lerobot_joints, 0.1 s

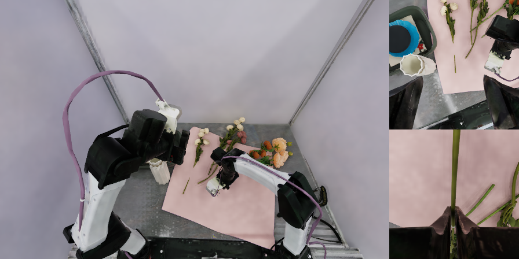R joints 40 112 86 -65 0 -94, 301 -93 71, -2 0 -100, 72 69 -1, 5. L joints -38 91 140 -89 -13 -10, 256 150 428, 72 -29 -63, -37 -93 0, 83. Camera -48 55 884, 64 4 -77, 3 -100 -2
{"right_j1.pos": 39.6, "right_j2.pos": 112.0, "right_j3.pos": 86.3, "right_j4.pos": -64.7, "right_j5.pos": 0.1, "right_j6.pos": -93.5, "right_grip.pos": 6, "left_j1.pos": -37.5, "left_j2.pos": 90.6, "left_j3.pos": 139.7, "left_j4.pos": -89.1, "left_j5.pos": -13.3, "left_j6.pos": -9.7, "left_grip.pos": 100}

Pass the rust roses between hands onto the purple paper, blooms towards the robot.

{"right_j1.pos": 37.7, "right_j2.pos": 114.3, "right_j3.pos": 94.4, "right_j4.pos": -71.4, "right_j5.pos": -4.6, "right_j6.pos": -80.7, "right_grip.pos": 0, "left_j1.pos": -37.5, "left_j2.pos": 90.6, "left_j3.pos": 139.7, "left_j4.pos": -89.1, "left_j5.pos": -13.3, "left_j6.pos": -9.7, "left_grip.pos": 100}
